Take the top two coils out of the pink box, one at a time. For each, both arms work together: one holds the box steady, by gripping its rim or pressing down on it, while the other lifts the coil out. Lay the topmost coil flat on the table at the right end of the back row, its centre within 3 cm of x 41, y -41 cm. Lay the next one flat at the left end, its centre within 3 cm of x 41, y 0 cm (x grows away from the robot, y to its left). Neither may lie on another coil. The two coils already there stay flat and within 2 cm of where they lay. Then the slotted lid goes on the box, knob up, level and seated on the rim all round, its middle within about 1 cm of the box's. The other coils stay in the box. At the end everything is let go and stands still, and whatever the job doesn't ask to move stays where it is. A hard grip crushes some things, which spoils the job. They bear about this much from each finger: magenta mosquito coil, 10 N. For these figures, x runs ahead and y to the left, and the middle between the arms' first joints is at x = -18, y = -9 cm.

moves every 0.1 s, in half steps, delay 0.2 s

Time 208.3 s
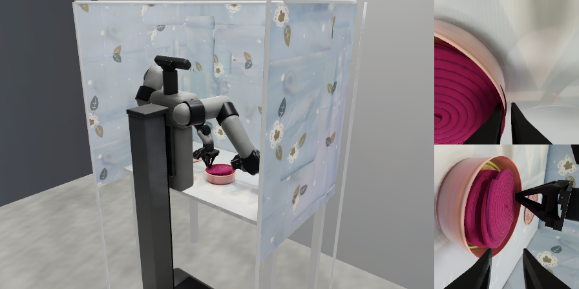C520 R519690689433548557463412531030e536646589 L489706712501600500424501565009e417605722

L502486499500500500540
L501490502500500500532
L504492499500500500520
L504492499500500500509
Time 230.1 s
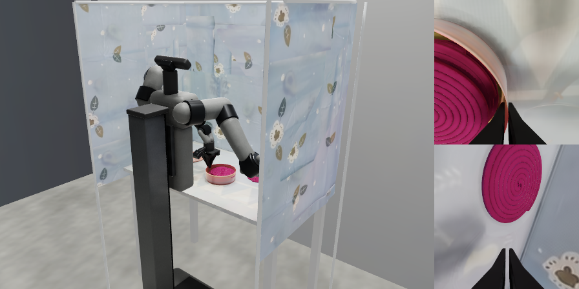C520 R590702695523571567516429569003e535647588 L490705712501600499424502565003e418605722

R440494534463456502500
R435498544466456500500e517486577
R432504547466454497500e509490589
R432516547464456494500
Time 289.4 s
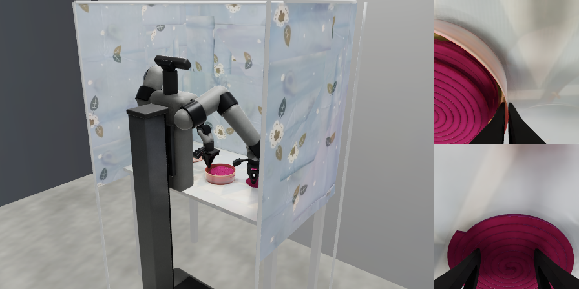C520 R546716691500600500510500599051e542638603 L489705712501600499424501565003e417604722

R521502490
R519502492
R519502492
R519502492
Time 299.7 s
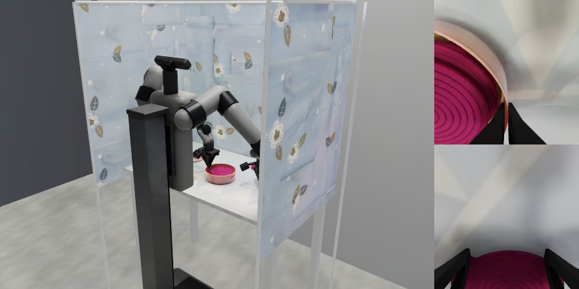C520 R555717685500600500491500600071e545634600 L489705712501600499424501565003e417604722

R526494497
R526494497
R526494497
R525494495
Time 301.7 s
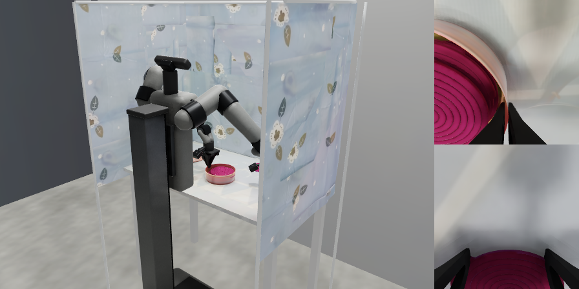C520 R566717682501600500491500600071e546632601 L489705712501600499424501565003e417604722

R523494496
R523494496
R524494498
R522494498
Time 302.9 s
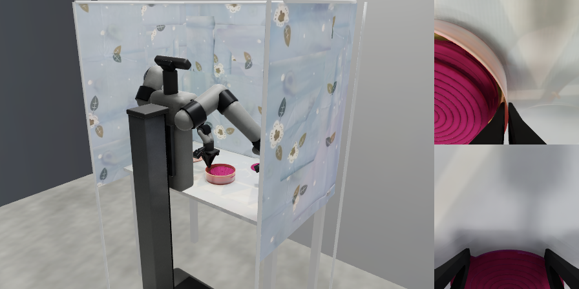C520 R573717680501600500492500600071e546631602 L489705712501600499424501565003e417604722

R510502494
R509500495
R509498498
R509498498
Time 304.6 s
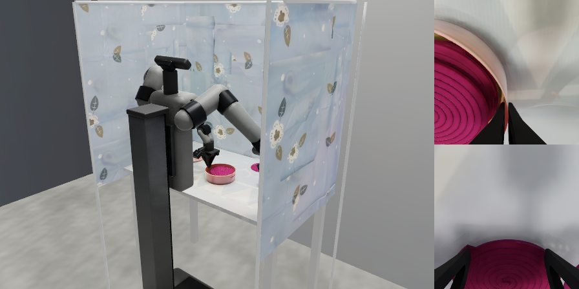C520 R576715681502600501492499600071e546632602 L489705712501600499424501565003e417604722

R481506495
R483504499
R487506497
R490506498
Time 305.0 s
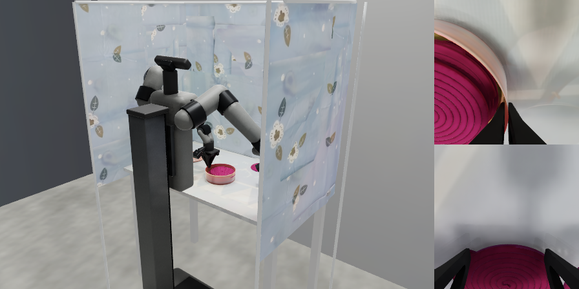C520 R574715681503600501492500600071e546632601 L489705712501600499424501565003e417604722

R496506498
R503504500
R506502500
R505500506
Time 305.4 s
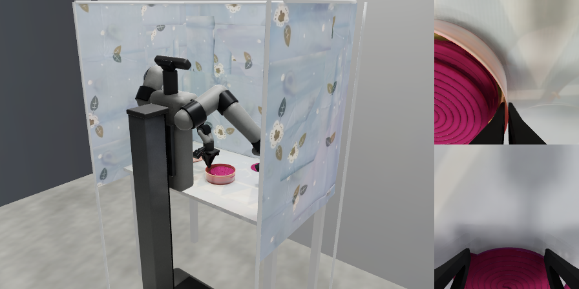C520 R574715680502600500492500600071e546632601 L489705712501600499424501565003e417604722

R507500505
R511498507
R511496509
R511496509
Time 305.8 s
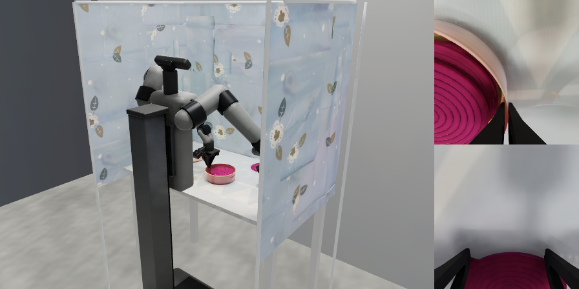C520 R575717679501600499492501600071e546632602 L489705712501600499424501565003e417604722

R509496508
R511496507
R512496508
R513496510
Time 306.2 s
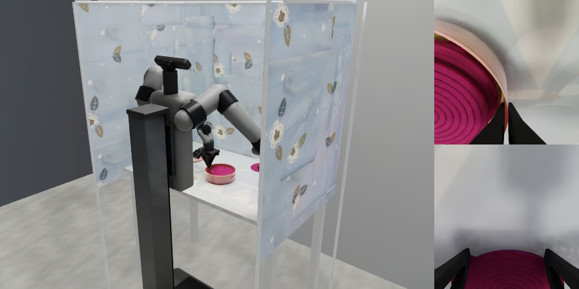C520 R577717680501600499492502600071e546632604 L489705712501600499424501565003e417604722

R513496510
R511496509
R511496509
R511496509
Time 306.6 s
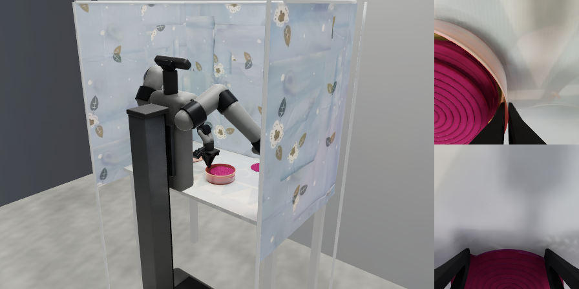C520 R580717680501600498492502600071e546632605 L489705712501600499424501565003e417604722

R512496511
R510496512
R512496514
R510496512
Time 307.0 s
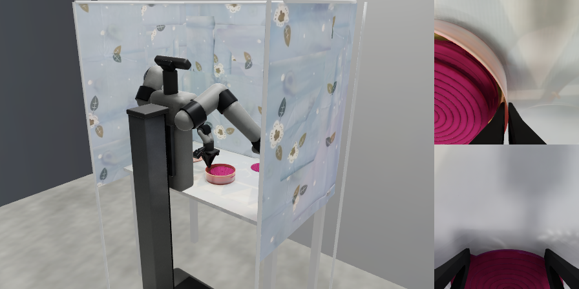C520 R582717680501600498492502600071e546632607 L489705712501600499424501565003e417604722

R510496512
R510496512
R510496512
R507496512
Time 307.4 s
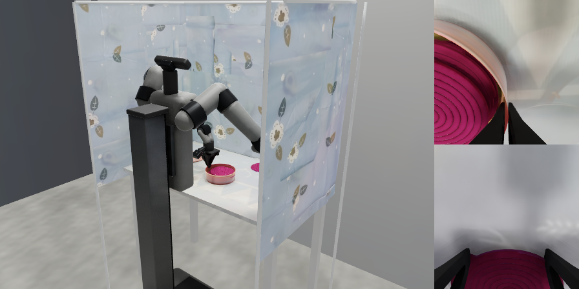C520 R584717681501600498492502600071e546632609 L489705712501600499424501565003e417604722

R506496513
R500500500500500500500
R500500500
hold
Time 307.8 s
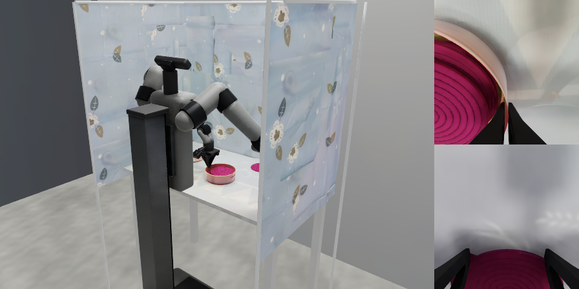C520 R586717681502600498492502600071e546632611 L489705712501600499424501565003e417604722

R498498504
hold
R500496506504498502500
R504494505505498503500
R505496506
R511496509
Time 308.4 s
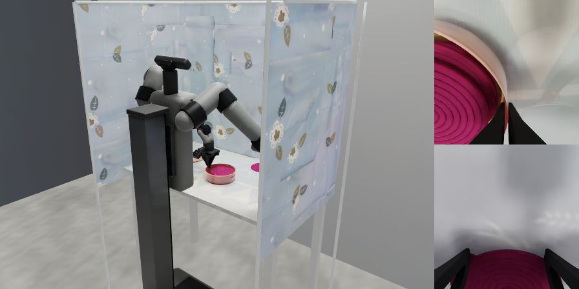C520 R586717681501600499491501600071e546632611 L489705712501600499424501565003e417604722

R507496515
R507496518
R508496516
R500500500500500500500
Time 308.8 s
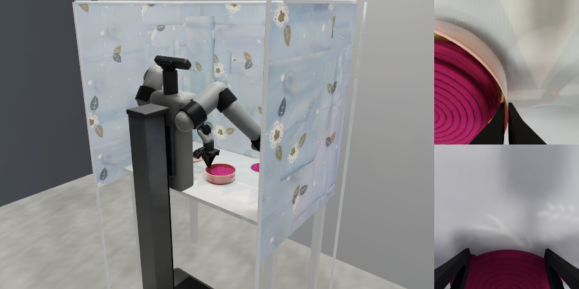C520 R587717681500600499492501600071e546632613 L489705712501600499424501565003e417604722

R500500500
hold
hold
R497500505
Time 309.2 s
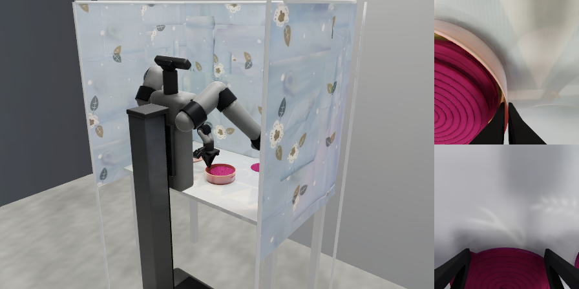C520 R589717681500600499492501600071e546632614 L489705712501600499424501565003e417604722

R497500505
hold
hold
hold
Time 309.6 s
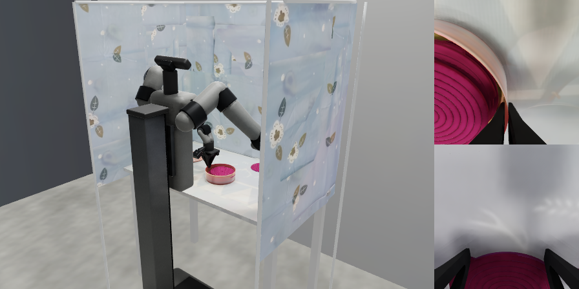C520 R588717682500600499492501600071e546632615 L489705712501600499424501565003e417604722

R501496502
R503492500503498500500
R507492505
R509496508
R515494508503500497500
R509494514
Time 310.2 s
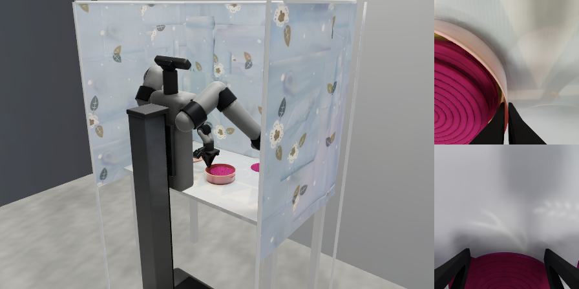C520 R589716682500600499490501600071e546631615 L489705712501600499424501565003e417604722

R510496512502498499500
R512496511
R507496512
R507496512503498500500
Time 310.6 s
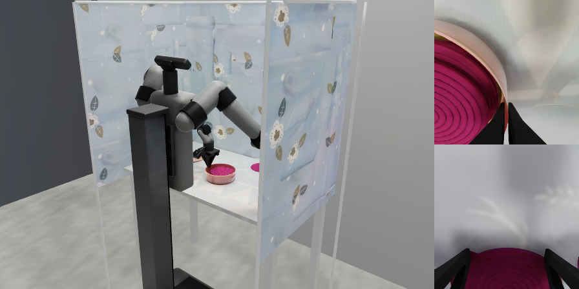C520 R591716683501600499489501599071e546631618 L489705712501600499424501565003e417604722

R509496511
R510496512503498497500
R510496515
R509496514
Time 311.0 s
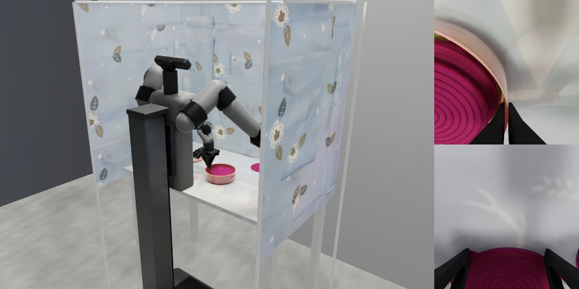C520 R592716684501600499488501599071e546630622 L489705712501600499424501565003e417604722

R510498512502498499500
R507498512
R506498513
R506498513
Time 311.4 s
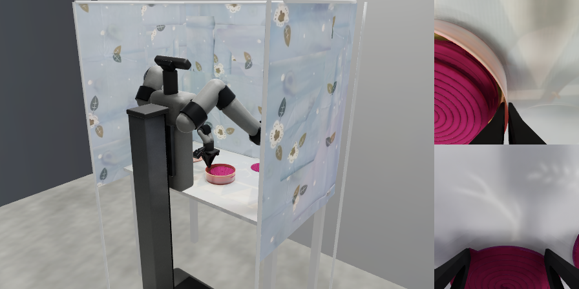C520 R595716685503600500487501599071e545629626 L489705712501600499424501565003e417604722

R507498515503498500500
R506498516
R501498517
R501500517501496502500
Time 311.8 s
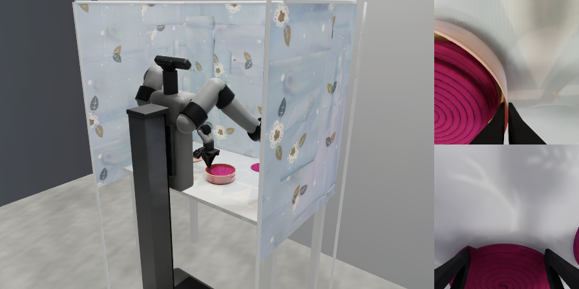C520 R597716686503600500486501599071e544627632 L489705712501600499424501565003e417604722

R500502513503498497500
R495506509
R492508506e494504508
R497502503e495502509
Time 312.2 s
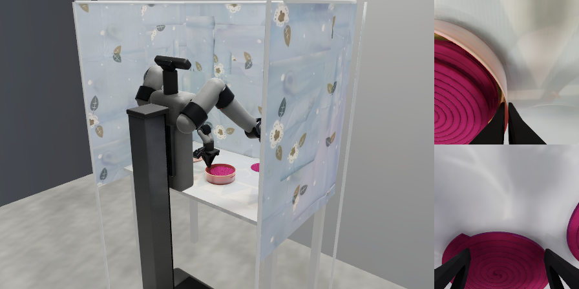C520 R599715688505600501485500599071e542628637 L489705712501600499424501565003e417604722

Re495502509
Re495504509
R507498496e495504509
R506500498e492506512
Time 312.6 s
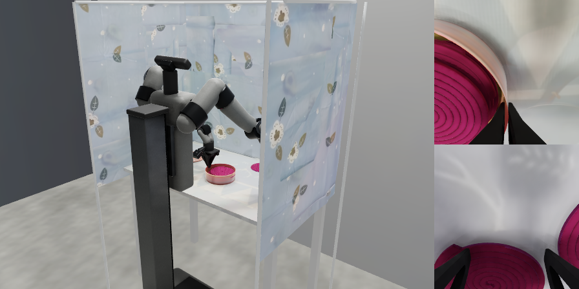C520 R597716689504600501484499599071e542628637 L489705712501600499424501565003e417604722

R501498502e490506513
Re490506513
Re490506513
Re490506513
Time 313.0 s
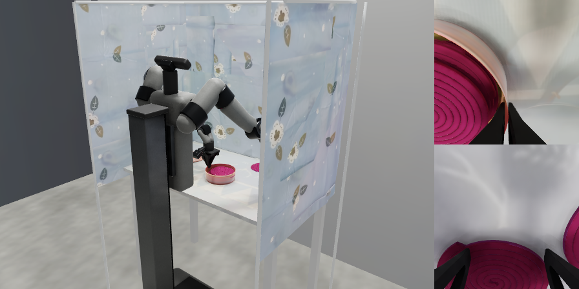C520 R597716689505600501485499599071e542628636 L489705712501600499424501565003e417604722

Re490506513
Re490506513
R499490498500500500460
R494480500500500500460
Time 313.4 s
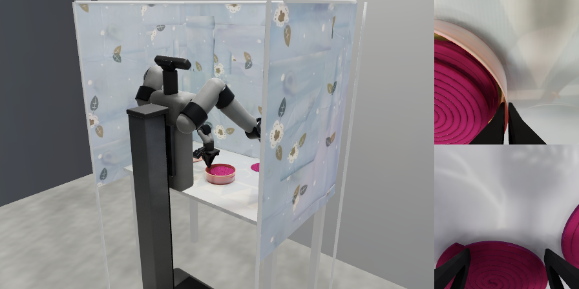C520 R597716689504600502485499599071e542626637 L489705712501600499424501565003e417604722

R506474482500512500460
R529466466502526499469
R540474454500538500485
R525492455500540503500
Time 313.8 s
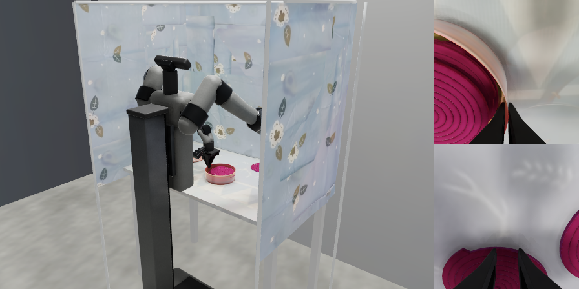C520 R596714686503600501489500599014e543617639 L489705712501600499424501565003e417604722

R518502453501542504506
R519504451500540506505
R515500464501532504500
R515500472501528502500
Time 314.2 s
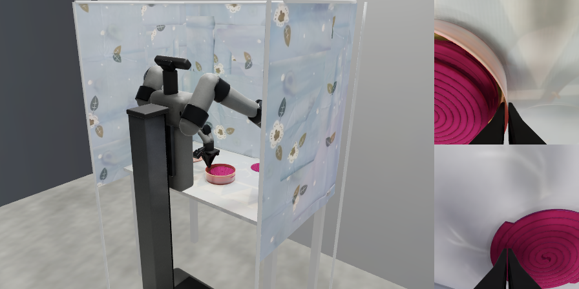C520 R603712675502600500518500598001e544610641 L489705712501600499424501565003e417604722

R509510477498518501500
R504514489498508501500
R497516500
R493518498
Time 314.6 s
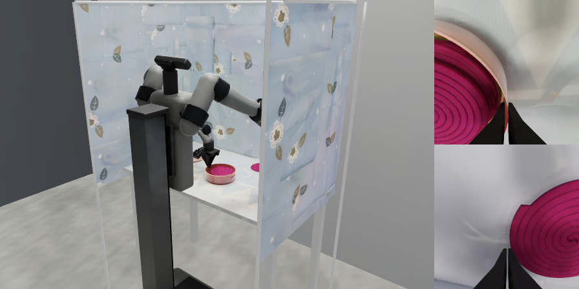C520 R606713671502600499533500594001e545609640 L489705712501600499424501565003e417604722

R496516498
R497514500
R497510500
R497506497
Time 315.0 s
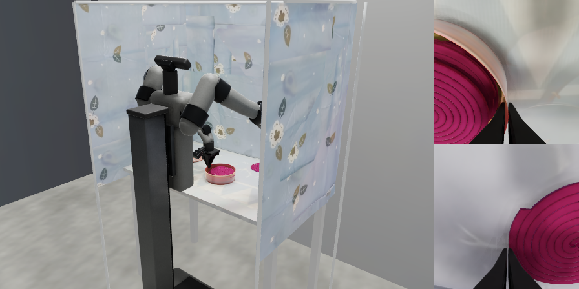C520 R605715671502600499533500594001e545611639 L489705712501600499424501565003e417604722

R499504498
hold
R497504500
R496504498
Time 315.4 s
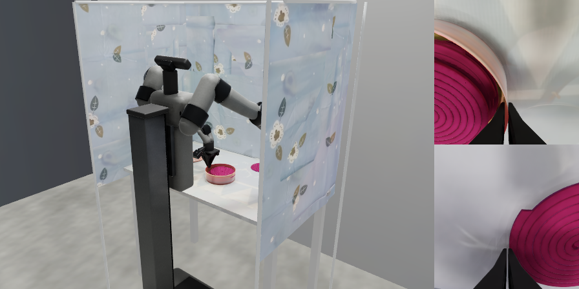C520 R605715671501600499533500594001e545612638 L489705712501600499424501565003e417604722

hold
hold
hold
R498500501501500502540
R498500501501500502540
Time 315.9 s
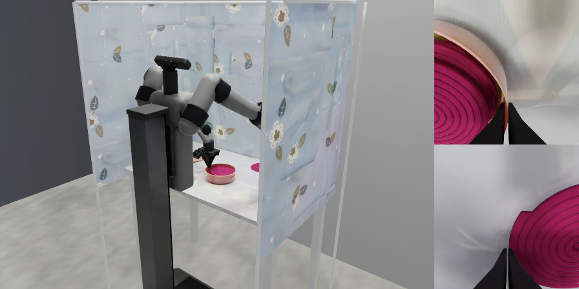C520 R605716671501600499533500594001e545612638 L489705712501600499424501565003e417604722

R499500498500500500540
R502500499500500500527
R500500500500500500515
R500500500500500500505
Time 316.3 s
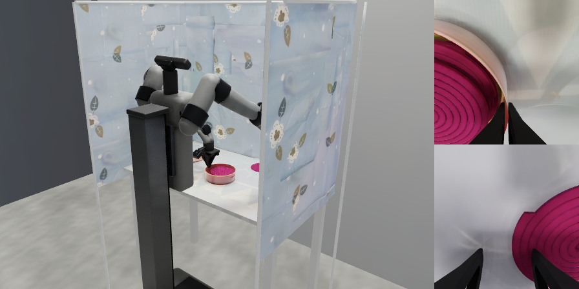C520 R605716671501600500534500594052e545612638 L489705712501600499424501565003e417604722

hold
hold
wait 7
R497498503500502500460
R493496504500506500460
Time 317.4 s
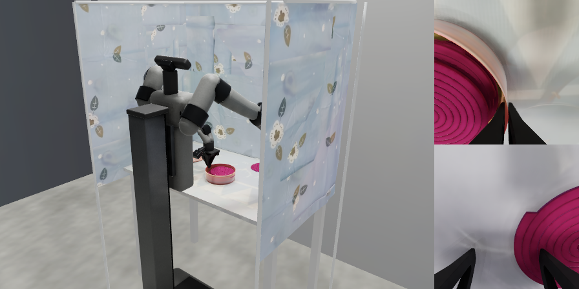C520 R605716671501600500534500594061e545612638 L489705712501600499424501565003e417604722

R490498503500510500460
R488498510502508499479
R490498513502508499500
R492496512502508499500
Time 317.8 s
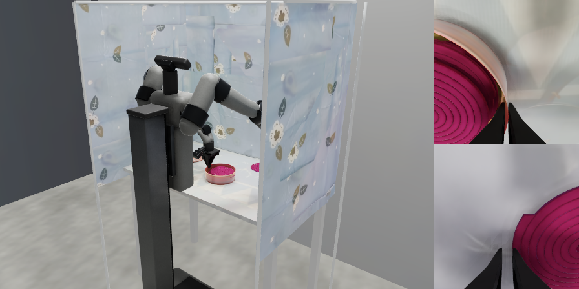C520 R604716669500600499538501592006e544610640 L489705712501600499424501565003e417604722

R492496509502508499500
R492496509502508499500
R496496511
R499496511
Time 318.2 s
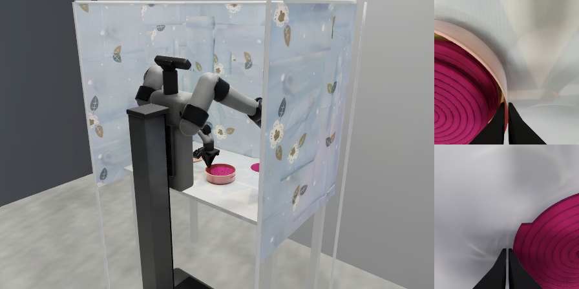C520 R602716670500600498543501590002e543608643 L489705712501600499424501565003e417604722

R501498507
R501500507
R501502507
R501504507
R501504507
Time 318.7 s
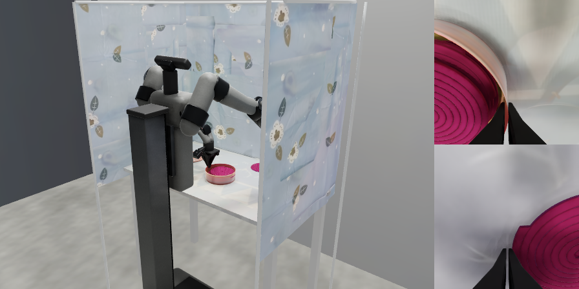C520 R601716670501600498545501590002e543607644 L489705712501600499424501565003e417604722

R500506503
R500506500
R500506500
R500506503
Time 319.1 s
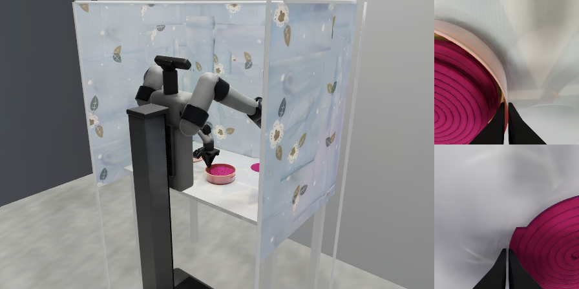C520 R602716671501600499544501590002e543608644 L489705712501600499424501565003e417604722

R500506503
R498506501
R500508500
R499508498
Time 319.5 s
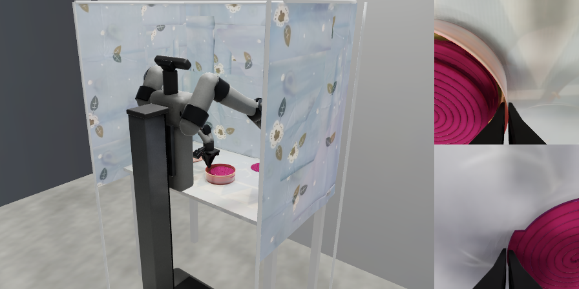C520 R601717672501600499544500590002e543609643 L489705712501600499424501565003e417604722

R499508498
R500500500
hold
hold
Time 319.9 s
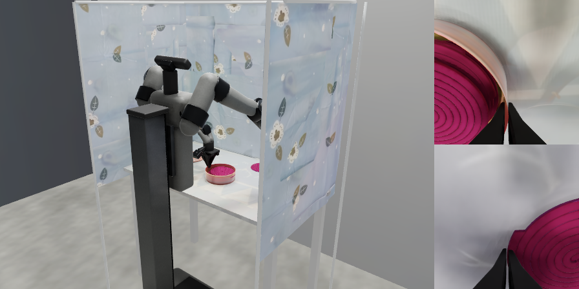C520 R602717672501600499544500590002e543609643 L489705712501600499424501565003e417604722

hold
R500500500500500500540
R502500499500500500540
R502500499500500500540
R500500500500500500520
R500502500500500500509
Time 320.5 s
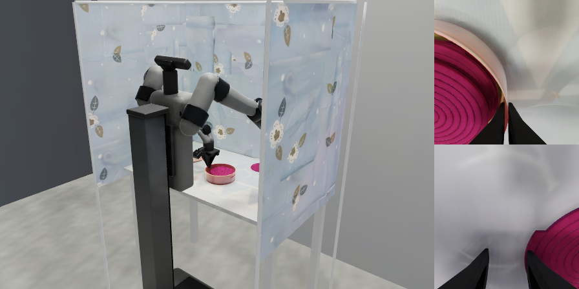C520 R602717672501600499544500590041e543609643 L489705712501600499424501565003e417604722

hold
hold
hold
hold
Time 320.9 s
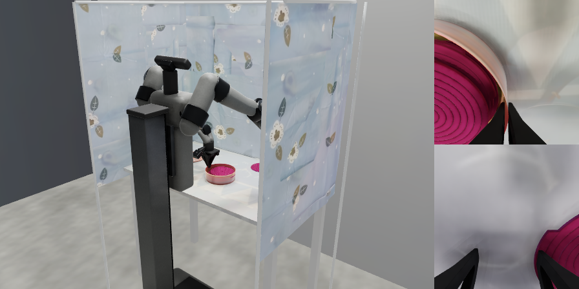C520 R602717672501600500544500590055e543609643 L489705712501600499424501565003e417604722

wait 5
R500490500500500500474 L500496500501500502540
R500478500500500500474 L500490500501500502540
R499464508500496500485 L500490503501500502540
R504450523502492499500 L500494503501500502540
R497442547502486499500 L500496506501498502540
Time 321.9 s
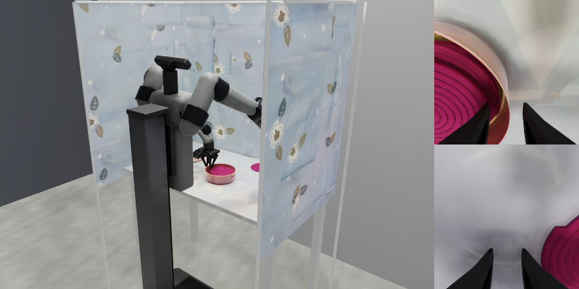C520 R602716670500600499546501589027e543607644 L489705712501600499424501565038e417604722

R492442553500482500500 L500496506501498502530
R488446551500480500500 L500500506500500500514
R492450546499482498500 L501504507
R495458535499486498500 L501504504
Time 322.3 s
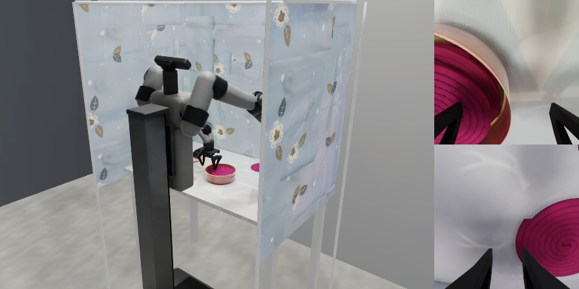C520 R601707678500600501539499592028e542602646 L489705711500600498424501564085e417604722

R496468527499488498500 L501504504
R499482514499492498500 L501502504
R499490508 L501500504
R497492505
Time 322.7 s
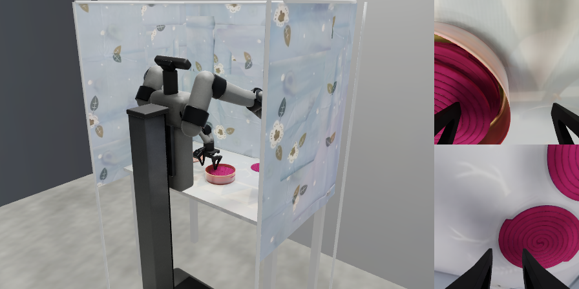C520 R601701683500600501533499594028e541599647 L489705712500600498424501564087e418605722

R498494504 L503500503
R498494507
R498496501
R498496501
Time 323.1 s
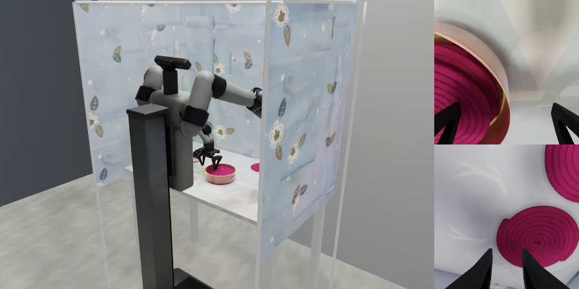C520 R600700684501600501532499595028e540598647 L489705712500600499424501565087e418605722

R500496503
hold
hold
hold
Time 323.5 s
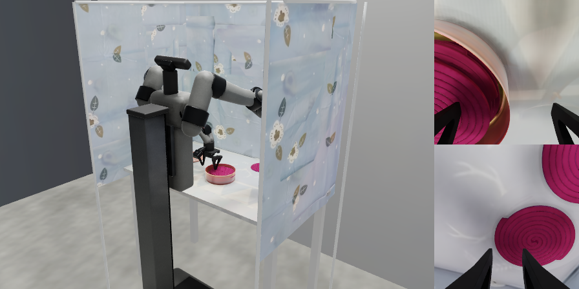C520 R600699685501600501531499595028e540598648 L490705712500600499424501565087e418605722

R502502499e502502499
R508502504504498499500e505508493
R519502510507496496500e508514488
R530502514512496493500e513522481
R539504512515494490500e516528476
R541504515518490490500e518536469
